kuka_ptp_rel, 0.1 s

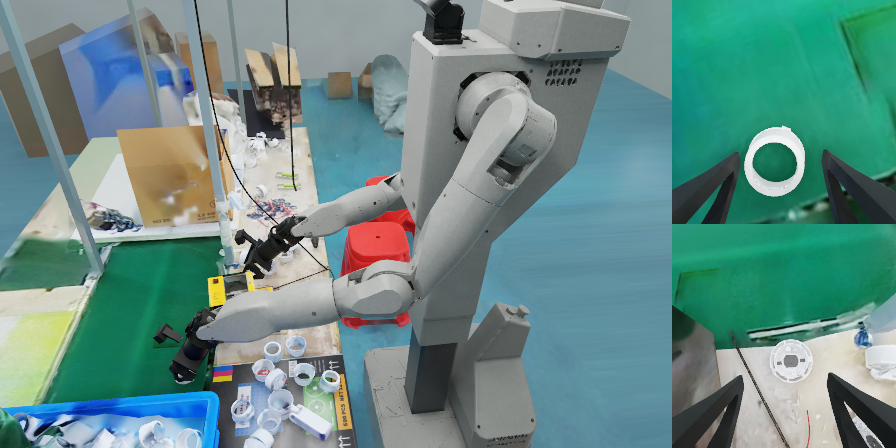R joints -2 -12 26 93 -42 -34 -44, 591 -119 86, 70 -10 -71, -17 -99 -2, 71. L joints 30 7 -17 -48 -2 45 19, 749 168 9, 44 -17 -88, -36 -93 0, 69. Torso joints -205. Base. Camera 459 1026 1024, -11 -82 -56, -99 13 0

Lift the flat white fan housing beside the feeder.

R: PTP_REL {A1 -0.28, A2 0.44, A3 -0.35, A4 -0.53, A5 1.95, A6 -0.58, A7 0.06}
R: GRIP(71.6)
L: PTP_REL {A1 -0.48, A2 0.39, A3 0.03, A4 -1.75, A5 0.00, A6 1.11, A7 0.12}
